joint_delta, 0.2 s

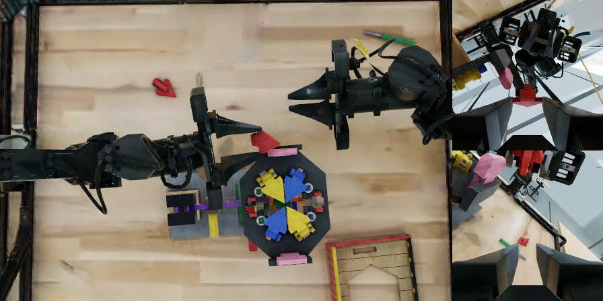R joints -35 89 21 56 -38 131, 122 -99 155, -6 98 -16, 74 15 65, 19. L joints 4 100 43 55 -5 24, 50 -28 222, 15 -99 -3, 90 13 41, 37. Camera 3 -4 870, 5 3 -100, 0 -100 -3

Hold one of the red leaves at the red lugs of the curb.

R500500500500500500501 L452447585325472407463
